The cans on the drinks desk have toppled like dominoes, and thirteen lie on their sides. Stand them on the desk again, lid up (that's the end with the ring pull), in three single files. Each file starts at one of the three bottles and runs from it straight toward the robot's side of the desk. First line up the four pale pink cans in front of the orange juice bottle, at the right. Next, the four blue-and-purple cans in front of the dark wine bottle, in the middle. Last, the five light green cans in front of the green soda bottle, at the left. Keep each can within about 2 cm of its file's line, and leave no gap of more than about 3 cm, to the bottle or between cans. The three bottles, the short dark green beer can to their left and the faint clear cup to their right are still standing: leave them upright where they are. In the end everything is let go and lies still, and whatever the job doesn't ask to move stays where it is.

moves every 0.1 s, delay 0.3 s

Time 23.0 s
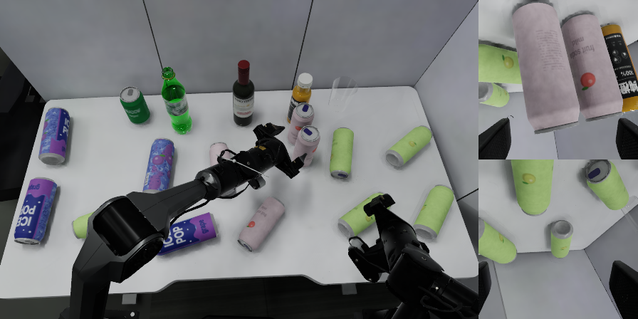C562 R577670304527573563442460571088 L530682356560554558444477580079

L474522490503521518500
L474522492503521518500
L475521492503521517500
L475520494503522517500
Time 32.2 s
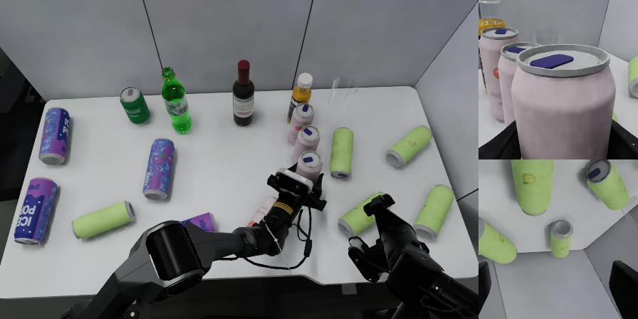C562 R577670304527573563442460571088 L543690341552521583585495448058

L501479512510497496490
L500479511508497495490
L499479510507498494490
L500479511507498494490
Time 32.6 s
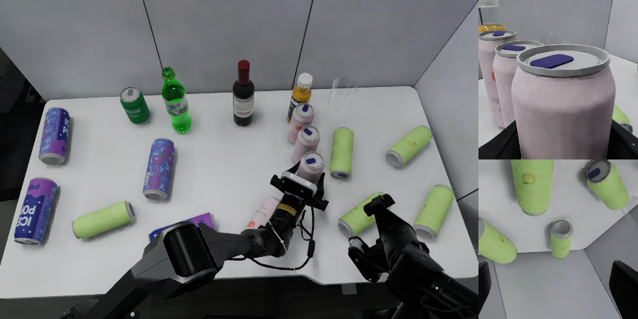C562 R577670304527573563442460571088 L544693343550516585586500450058

L499479512507498494490
L499476511506498494490
L499473510506498494490
L499471509506498494490
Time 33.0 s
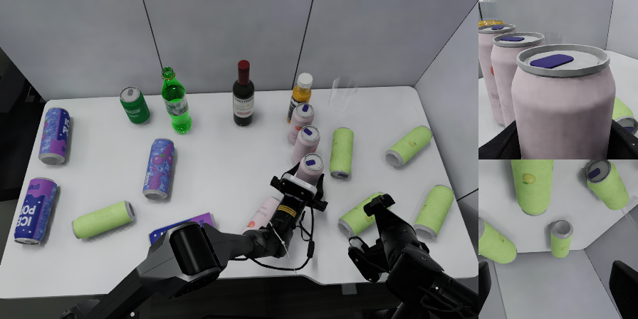C562 R577670304527573563442460571088 L544696344549516586587502450058

L500470509506498494490
L500470509506498494490
L499471509506498494490
L499474508506498495490
L499479505504499496490
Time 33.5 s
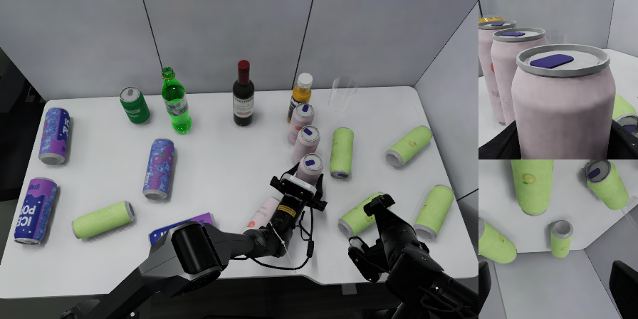C562 R577670304527573563442460571088 L544696344549515586587502450058

L500485503503500497490
L501493500
hold
L500502499
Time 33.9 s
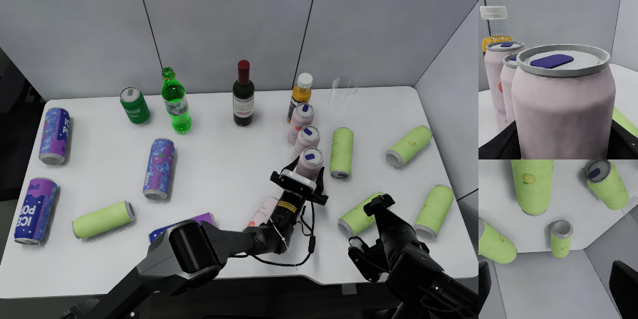C562 R577670304527573563442460571088 L544690347548509587588501452058

L500502499
L500502499
L500502500
L500502499
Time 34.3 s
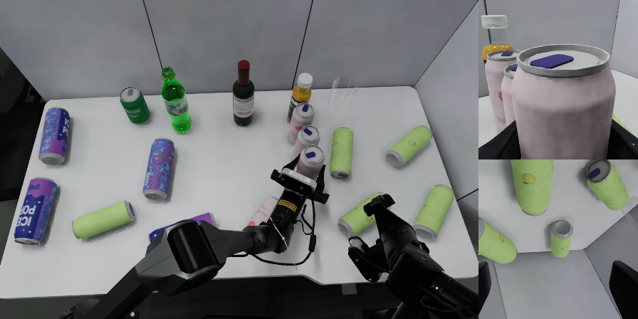C562 R577670304527573563442460571088 L544689347548508587588501452058

L500502499
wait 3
L501506500
L501511501
L501516501
L502519502499500501490
L501517502
L501513503
L501510503
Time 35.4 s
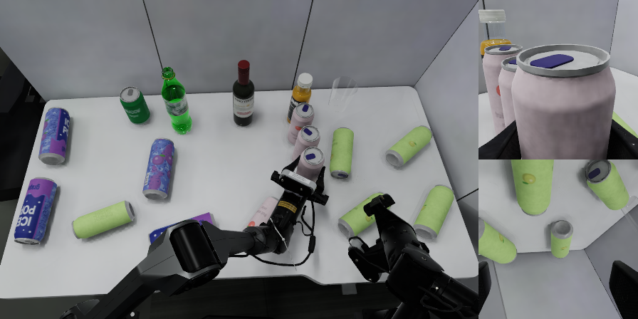C562 R577670304527573563442460571088 L544693346549509587587500451058

L500508503
L500507503
L499506503
L499505503
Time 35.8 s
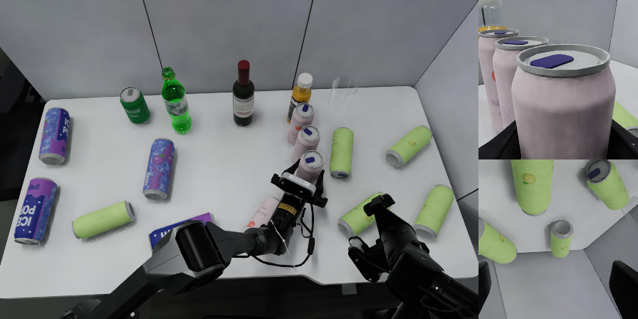C562 R577670304527573563442460571088 L545696346549510587587501451058

L499505503
L499505503500499500522
L499506503499499501522
L497505499499500501517
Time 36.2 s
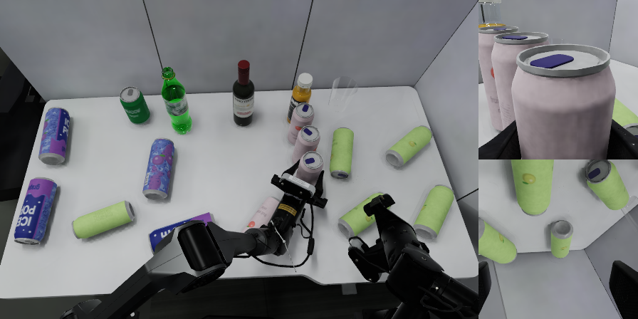C562 R577670304527573563442460571088 L545697346549510587587500451058

L495510494497500503500
L491510488496500504500
L489510483495501505500
L486507476494503506500
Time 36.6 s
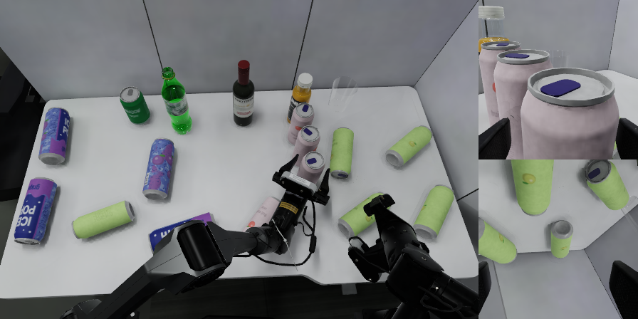C562 R577670304527573563442460571088 L545693347548505587588499452079

L484504472493504506500
L476503474490507507508
L470504476487510509508
L465506481484511509500
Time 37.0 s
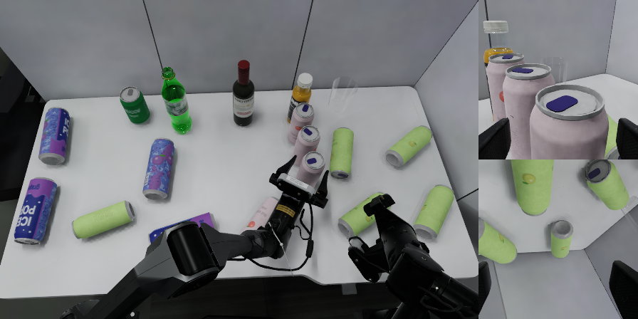C562 R577670304527573563442460571088 L542687342550505586587500450080

L462510486482509509500
R489504502497498500500 L459512492482506508500
R478509503494497501500 L458513494482504508500
R467512503491497501500 L457513497482502508500
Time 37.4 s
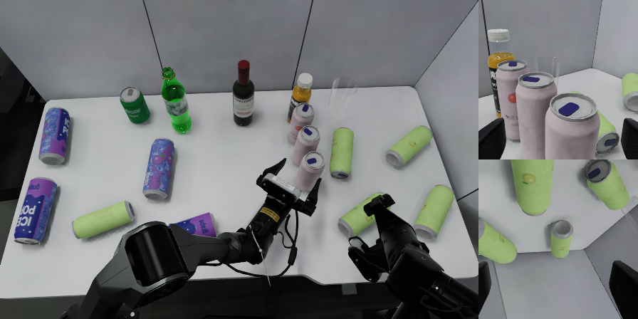C562 R577670304527573563442460571088 L534680336557512581582498442087

R460512504491497503500 L457512498482501508500
R458512504491497503500 L457512499481500508500
R457512504492497502500 L457513499481500508500
R457512504492497501500 L456513499481499508500
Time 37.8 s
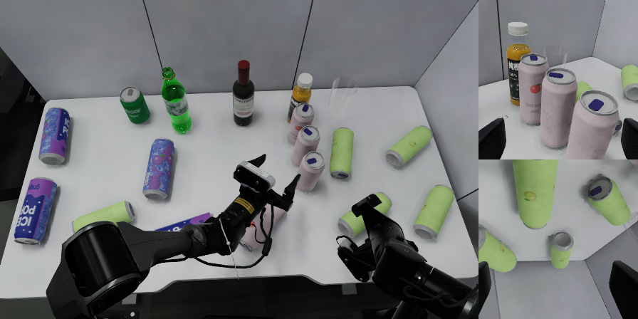C562 R569674304527578557439468573088 L519673336560524576580490440087

R457512504493497501500 L456514498482498508500
R458513504493496500500 L456513497482497509500
R458512503494496500500 L456513496482497509500
R458512503494496499500 L456513495482497509500
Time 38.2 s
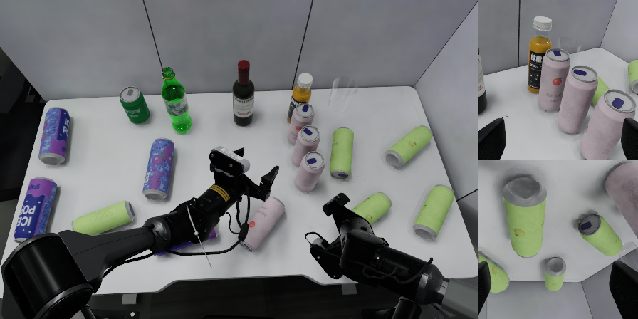C562 R558678305526583550437475573088 L508668337559533574581485443087

R458513503494496499500 L457513493482497509500
R458513503495496498500 L457512492483496509500
R458513502495495498500 L457511492483495509500
R458513502496495498500 L457508494484494508500
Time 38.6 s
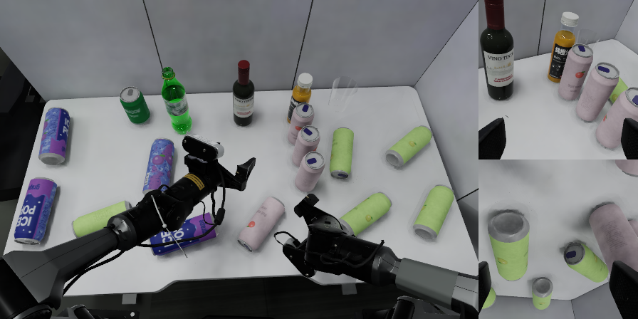C562 R543684306526586544432484572088 L493663338554544572584481449087

R459513502496495497500 L458505495484494507500
R460513502496494497500 L458504495484493507500
R461512502497494497500 L459504494484494507500
R474507501498496497500 L473509494486496505500
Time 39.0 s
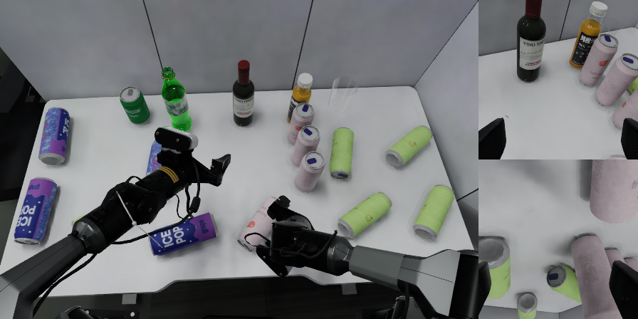C562 R530689307527587541428489569088 L479659338546554570588481457087

R477506501498497497500 L476510493487496505500
R479506501498497497500 L478510493488497505500
R478506501498496498500 L477509494488496504500
R484504500499497498500 L483511494489497504500
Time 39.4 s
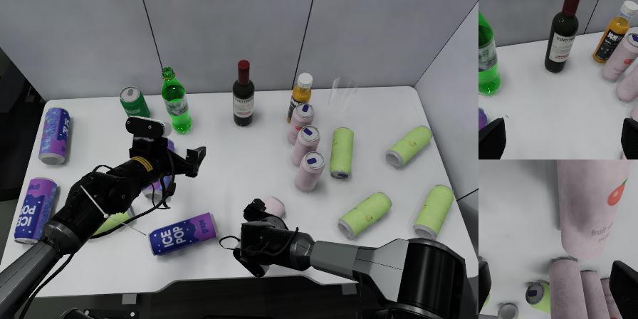C562 R520694307528587540425493566088 L468655338539561569592481465087

R486502500499497499500 L491515494490499503500
R488502500 L496517493491500502500
R488501500499498499500 L498518494492501502500
R489501500500498498500 L500517494492501502500
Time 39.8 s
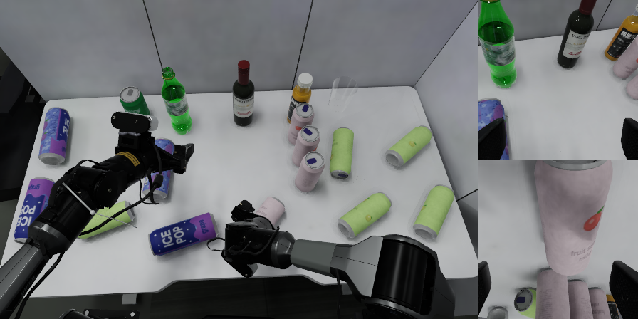C562 R514696308528587540423496563088 L463652338535564568593482469087

R490501500 L500517494492501501500
R491501499500498499500 L501517494492501501500
R491500500499498499500 L501515495493501501500
R492499500 L501513497495500501500
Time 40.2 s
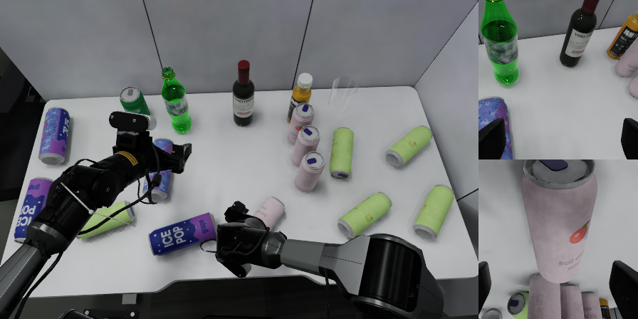C562 R511698308528587540422497562088 L462653338535565568594482469087

R494498500 L500509498496500501500
R497498500 L500506499
R498497499 L500504499
R499497499
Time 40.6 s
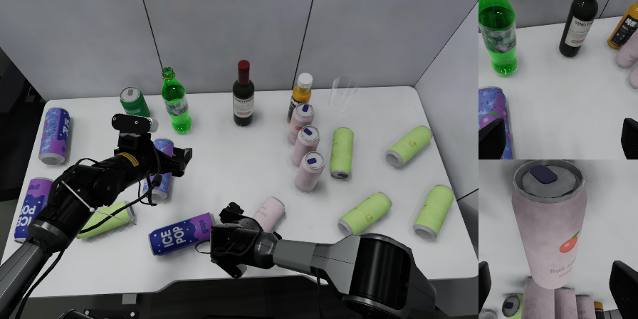C562 R508699308528587540421498561088 L462655336535568564593481469087

R499497499
R499497499
R499497500
R499498500
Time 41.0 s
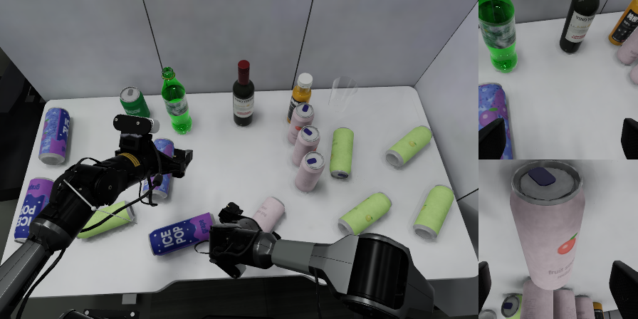C562 R508699308529587540421498561088 L462656336534569563593481470087

hold
hold
hold
R502511503 L497506504497499501509
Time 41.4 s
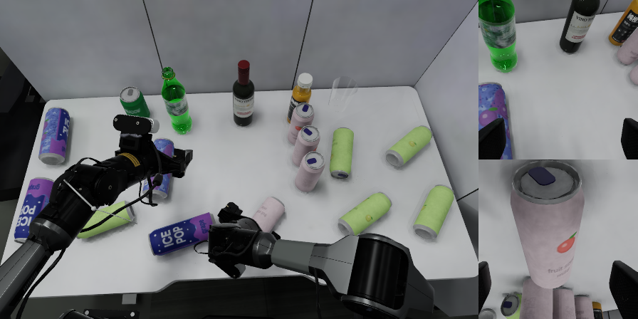C562 R508698308529587540420498561088 L462656336534569563593481470087

R505522505 L495512507494499503509
R506531507500500499500 L492517510491498505500
R508535508 L491517512490498505500
R508531509 L490518513489497506500
R507526508 L489519513489497506500
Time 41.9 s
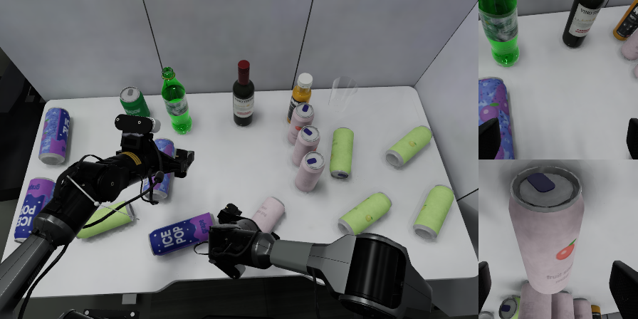C562 R508702308528587540420499560088 L461660337532574559594481472096

R506520507 L489519513488497506500
R506516506 L488519513488498506500
R505513505 L489519512489498505500
R505512504 L489519512489498505500
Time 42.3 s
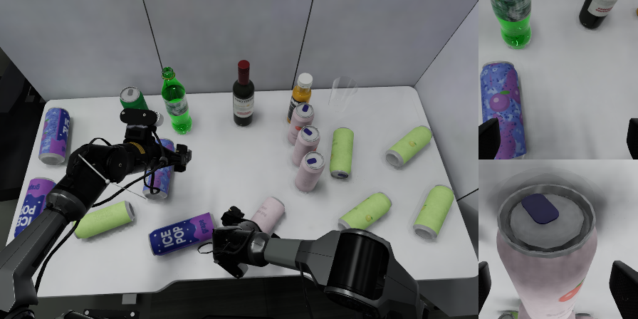C562 R509711310529587540420500560088 L458668341525583549596484478096

R505509503500500500460 L489519512489497506500
R505507502500500499460 L488518512489497506500
R505504502500500499468 L488518512489497506500
R504503502501500500486 L488518512489497505500
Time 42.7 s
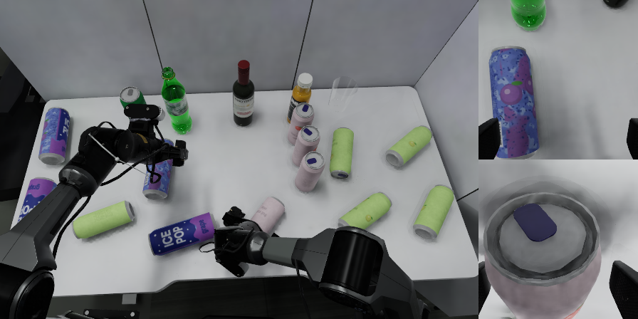C562 R509713311529587540420499560081 L455674344520590539597486481096

R504497502501500500486 L488519512489497505500
R504491502501500500486 L488519511489497505500
R504479502 L487519511489498505500
R504468502 L487518511489498505500
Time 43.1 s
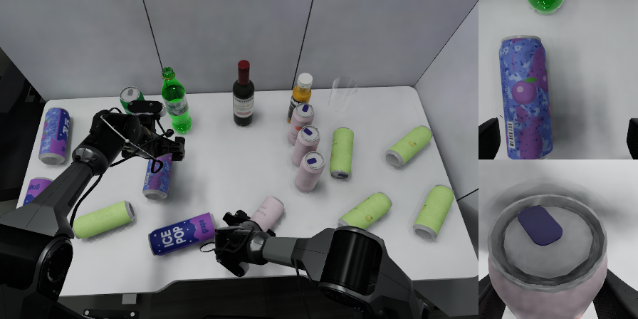C562 R510713311529587540420499560057 L451683349513596526599491487096

R504465503503505506490 L487518511489497505500
R504467504505509513490 L488518511489497506500
R505472505505512519490 L488519510490497506500
R508476505505515522490 L487519509490497506500
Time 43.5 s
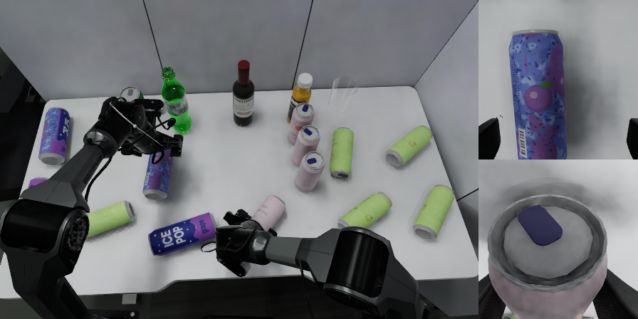C562 R511709310529587539420499560057 L447690352507599514599494490096

R509479506504515523490 L490511506493498504500
R509479507504516523490 L494504503496499502500
R509480508504516524490 L497498501
R510480508504516524490 L499496501
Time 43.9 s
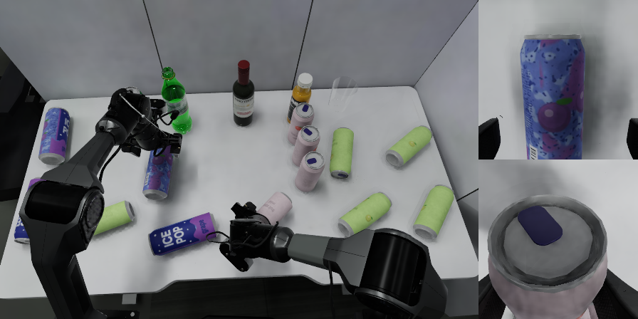C562 R513702311517590540431482570057 L444697356501600503600499493096

R510482508503515524490 L499496501
R510482509503515524490 L499496501
R509483509503515525490 L499497500
R508483509504516525490 L499498500
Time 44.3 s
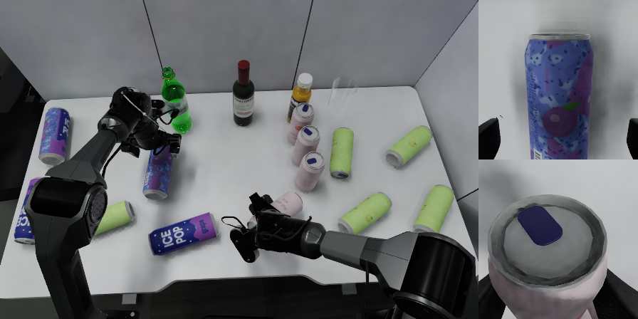C562 R518698313504592540450467580057 L443697356501600502600499494096

R508483509504516525490
R507483509504515525490
R507482508505515526490
R506482508505515526490
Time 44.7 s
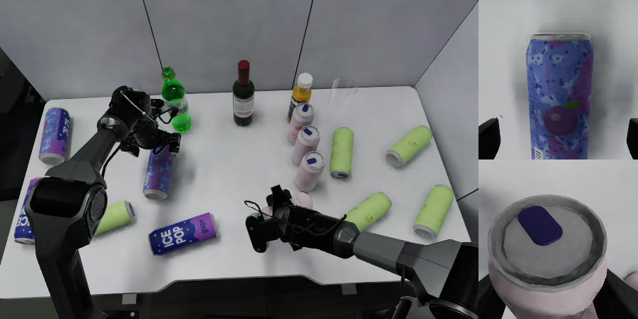C562 R522695315492591541471459586057 L443697356501600502600500494096

R506481508505515526490
R506481509506514526490
R506480509506514526490
R506480509505514527490
